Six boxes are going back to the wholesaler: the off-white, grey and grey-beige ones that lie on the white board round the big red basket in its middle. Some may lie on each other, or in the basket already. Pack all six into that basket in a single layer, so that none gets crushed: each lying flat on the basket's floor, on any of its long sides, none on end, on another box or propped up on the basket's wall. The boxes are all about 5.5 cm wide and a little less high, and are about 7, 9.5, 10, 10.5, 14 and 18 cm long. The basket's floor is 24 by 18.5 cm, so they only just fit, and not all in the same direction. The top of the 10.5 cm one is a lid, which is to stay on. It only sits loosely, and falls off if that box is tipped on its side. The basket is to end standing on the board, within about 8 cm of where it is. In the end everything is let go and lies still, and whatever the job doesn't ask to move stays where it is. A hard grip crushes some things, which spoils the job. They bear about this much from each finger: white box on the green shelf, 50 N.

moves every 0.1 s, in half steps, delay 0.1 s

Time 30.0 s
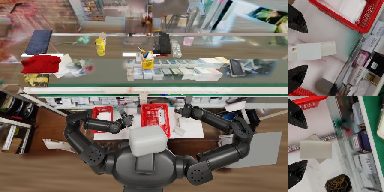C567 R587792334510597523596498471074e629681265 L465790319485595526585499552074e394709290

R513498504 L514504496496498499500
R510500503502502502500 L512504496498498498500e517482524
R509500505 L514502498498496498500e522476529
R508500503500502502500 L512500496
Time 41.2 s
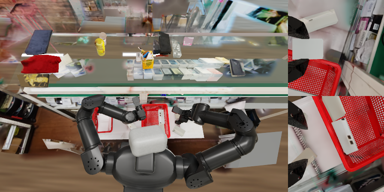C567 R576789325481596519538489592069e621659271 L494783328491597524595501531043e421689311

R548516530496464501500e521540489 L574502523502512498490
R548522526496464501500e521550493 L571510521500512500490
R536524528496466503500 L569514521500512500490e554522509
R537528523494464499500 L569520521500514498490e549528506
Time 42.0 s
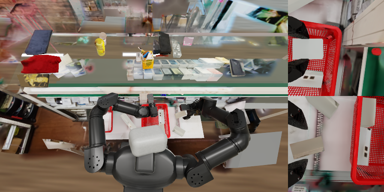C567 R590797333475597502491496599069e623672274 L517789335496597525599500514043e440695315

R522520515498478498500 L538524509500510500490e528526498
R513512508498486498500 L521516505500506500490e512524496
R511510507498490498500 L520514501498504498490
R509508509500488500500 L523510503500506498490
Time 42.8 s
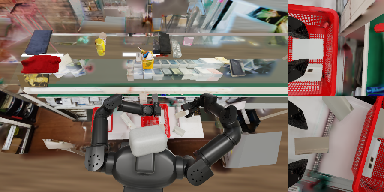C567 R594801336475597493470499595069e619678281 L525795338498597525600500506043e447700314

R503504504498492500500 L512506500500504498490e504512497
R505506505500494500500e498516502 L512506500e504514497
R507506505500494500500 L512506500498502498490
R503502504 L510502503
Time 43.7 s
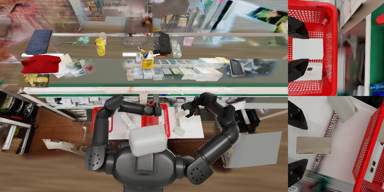C567 R595803337476597491464500593069e618681283 L527798339499597525600501503043e448703314

L504496499
hold
hold
hold
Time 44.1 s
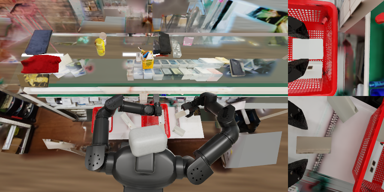C567 R595802337476597491464500593069e618681283 L528797339499597525600500502043e449703314

hold
L501516496502502500490
L503530494
R496516499 L499540492
R492532497 L498538498
R489542493 L496536501e503536490
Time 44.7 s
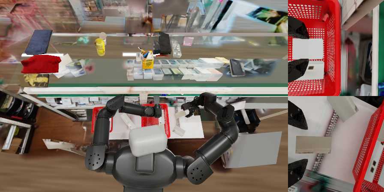C567 R595804337476597491463500593069e617682284 L528803338500597526600499501043e450705313

R491542493 L498536500e502540488
R491540495 L499534496
R492536497 L498528502
R494528497 L500522500
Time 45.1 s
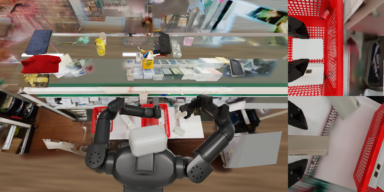C567 R593812336476597491463500593069e615687286 L528809338500597526600500502043e450711311

R496522499 L498520498
R498512500500500498460 L498510500500500502514e499520492
R498504500500500500460 L498504500502500502513e497518494
R498500500502500500460e507504493 L500502498500500500511
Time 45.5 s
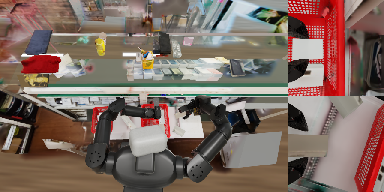C567 R592816336476597490463500593056e614689287 L528812338499596526600500501047e451713311

R498500500502502500460 L496502503500500500505
R498500498500502502460 L496500503
R498500498498500502460 L496500503
hold
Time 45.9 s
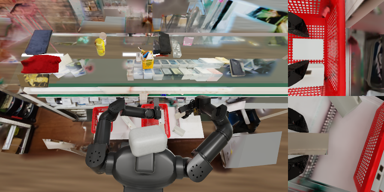C567 R592816336476597491463500593051e615689286 L528812338500596526600500501055e451714310

hold
R498478498 L500478498
R496454497 L499456494
R483438496500504500490 L491442491500496498505
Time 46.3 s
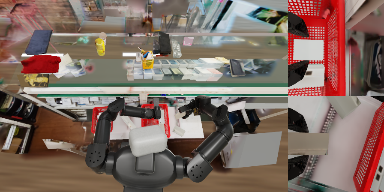C567 R592814335476597490463501593051e615687285 L528810337499596526600501501055e449713311

R472434490498506498490 L476440489498490498505
R461432483496506501490 L460446485496486499511
R464432485498506500490e522464467 L454450486496484499509
R464434485498506500490e522470465 L445458483496484499511
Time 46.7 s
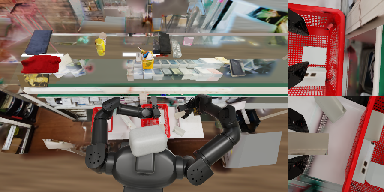C567 R587801332478597489468503595051e619678281 L522799335497597524600501509062e442709312

R460432485498506500490 L443464481496482499508
R456434486496506501490 L439474480496480499508
R455438484496504501490 L437480480496480499505e447474497
R453446478496504501490 L445488481496484499500e457470498
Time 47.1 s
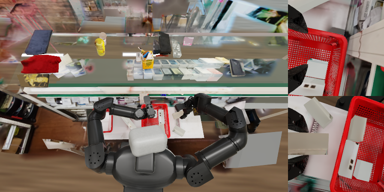C567 R580789328478597487473506596051e622672276 L510792331495598521598500522073e431707311

R448450475498506500490e508484481 L454494488498488500500
R444460471498506500490e506490487 L458500485498488498500
R436466470496504503490 L456502486496486499500
R433476469496504503490 L455504484496486501500e473476495
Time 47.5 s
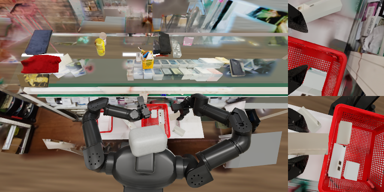C567 R570781322478596485478510597051e622668273 L501791329494598518595500531075e423704310

R433482469498504500490 L457504483496486501500e475472497
R433490467498502500490 L456502488498490500500
R433494467498502500490 L456506488498488498500
R435500464496504501490e483508524 L458508485498486498500
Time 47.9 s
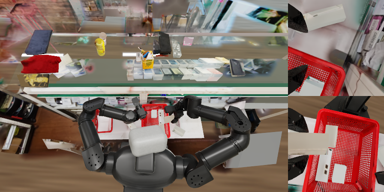C567 R557779316478596485482511598051e620666276 L492792326493599516592500540075e418701308

R432502463e482514529 L458510485498486498500e470492488
R430510463496504503490 L460512485496488499500e472490488
R433514465494504501490 L458512487496488501500
R437522464494504501490 L458516487498488500500
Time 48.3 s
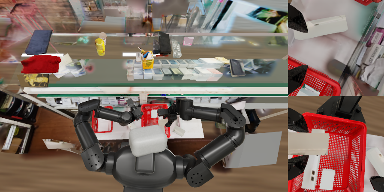C567 R545780309477596483486514598051e615667283 L484793324493599513588499548075e411700305

R437526466496506501490 L460518485498488498500
R443534465494506501490 L461520483496488499500
R443538469492506501490e467546539 L462522485496488501500
R465524482496504501490e483536522 L476514489498494500500
